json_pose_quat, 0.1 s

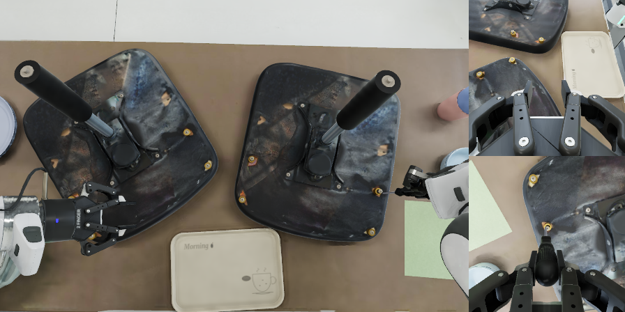R 481 -381 234, -1 0 -100, 48 88 -1, 26. L 421 224 231, 5 -73 -68, -100 -7 0, 45. Camera 450 15 874, 15 -1 -99, 1 -100 1
{"right": {"position": [0.481, -0.381, 0.234], "rotation": [0.005, -0.249, -0.968, 0.004], "gripper": 0.026}, "left": {"position": [0.421, 0.224, 0.231], "rotation": [0.272, 0.670, -0.627, 0.290], "gripper": 0.045}}

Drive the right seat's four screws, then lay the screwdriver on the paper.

{"right": {"position": [0.486, -0.382, 0.230], "rotation": [-0.001, -0.250, -0.968, 0.002], "gripper": 0.000}, "left": {"position": [0.422, 0.224, 0.231]}}
